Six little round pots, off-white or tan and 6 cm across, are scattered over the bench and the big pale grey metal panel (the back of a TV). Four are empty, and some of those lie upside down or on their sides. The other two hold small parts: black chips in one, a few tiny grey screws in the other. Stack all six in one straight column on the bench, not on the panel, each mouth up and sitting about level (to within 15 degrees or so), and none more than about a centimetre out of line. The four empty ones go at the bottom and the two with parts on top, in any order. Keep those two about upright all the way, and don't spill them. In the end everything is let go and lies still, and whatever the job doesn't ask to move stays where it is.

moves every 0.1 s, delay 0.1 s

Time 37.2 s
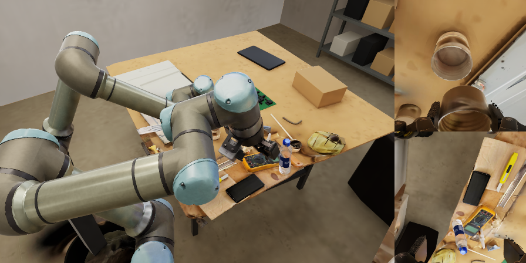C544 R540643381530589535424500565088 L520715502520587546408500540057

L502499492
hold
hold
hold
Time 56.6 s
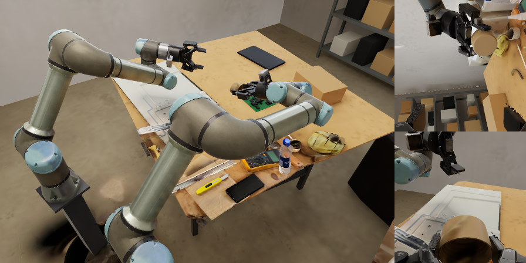C544 R543680506430538560565498576058 L511658536598512482490599509087

R472523496503487481490
R468530494504483476490
R466534493505480470490
R467537492505478466490
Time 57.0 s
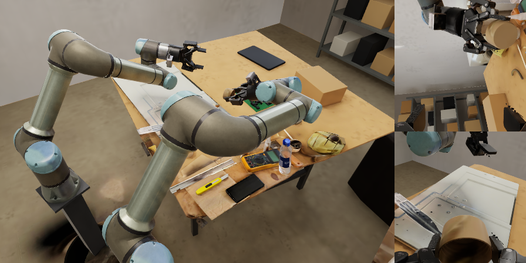C544 R534688505432553550549482585058 L511658536598512482490599509087

R470537492506475463490
R475536492506473461490
R481531493506473459490
R487525494506473458490
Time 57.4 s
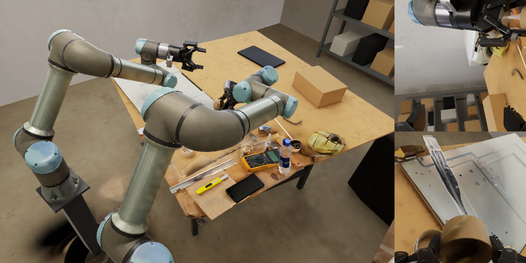C544 R525700502447576538513463592058 L511658536598512482490599509087

R492517496506474459490
R496509497505475460490
R498501498504478461490
R500493498504480462490
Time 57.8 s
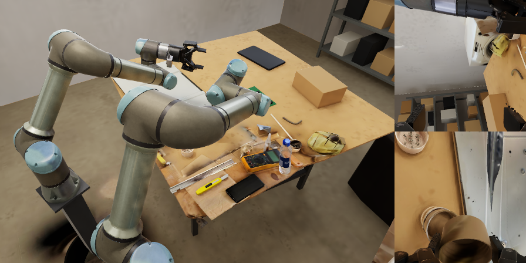C544 R522707500485594531458465584058 L511658536598512482490599509087

R500487498503483466490
R500482498503486470490
R499481498502489474490
R499482497501491478490
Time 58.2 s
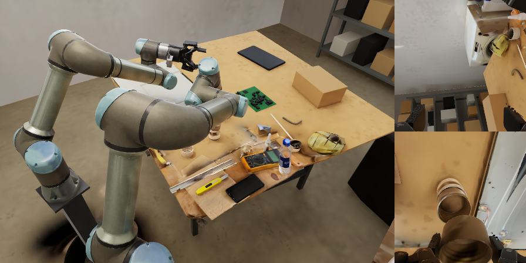C544 R522703499518592535431487571058 L511658536598512482490599509087

R498485497501494484490
R498490498500496491490
R498496499501498496490
hold
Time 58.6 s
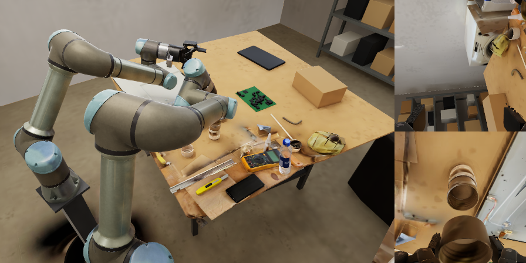C544 R522698498532587538425499566058 L511658536598512482490599509087

hold
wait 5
R500505501
R501511501499500501490
R501517501
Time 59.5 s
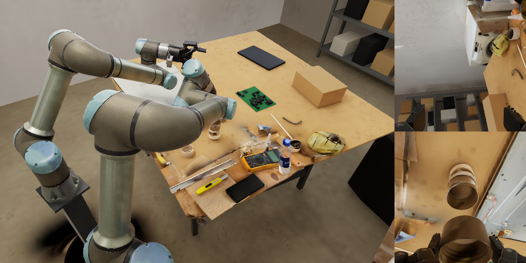C544 R522698498533586538424500565058 L511658536598512482490599509087

R500519500
R501517500499501501490
R501518500
R501518500
